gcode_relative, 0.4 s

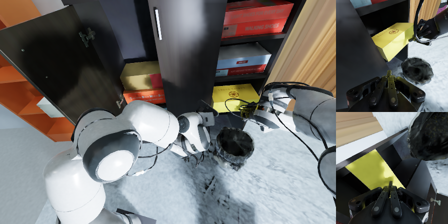R 725 -231 534, 71 40 -58, -71 40 -58, 0. L 625 -29 548, 71 -31 -64, -54 -82 -20, 0. Camera 48 2 1218, 64 25 -73, 24 -96 -12

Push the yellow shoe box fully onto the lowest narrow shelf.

T1 G91 G1 X41.0 Y21.6 Z-0.6 A0.1 B-0.1 C0.0 S0.0
T2 G91 G1 X0.5 Y0.6 Z-0.3 A0.0 B0.0 C0.0 S0.0
